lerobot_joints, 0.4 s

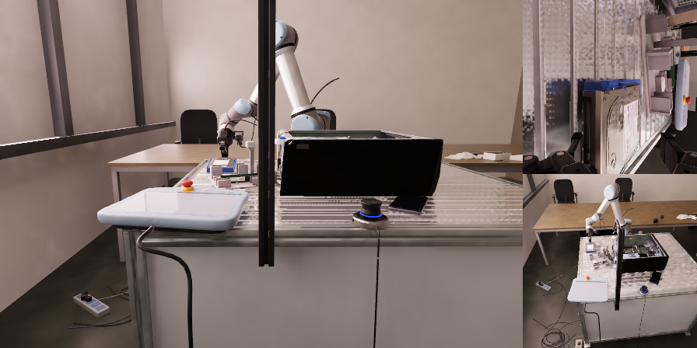R joints -28 -69 126 -104 -40 -49, 140 -448 50, 87 1 -49, 49 0 87, 75. Camera 1559 -277 255, -98 0 -20, 0 100 0
{"j1.pos": -28.1, "j2.pos": -68.8, "j3.pos": 126.0, "j4.pos": -104.4, "j5.pos": -39.9, "j6.pos": -49.0, "grip.pos": 86}

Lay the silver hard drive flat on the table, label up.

{"j1.pos": -30.7, "j2.pos": -68.3, "j3.pos": 124.6, "j4.pos": -101.4, "j5.pos": -41.8, "j6.pos": -51.9, "grip.pos": 86}
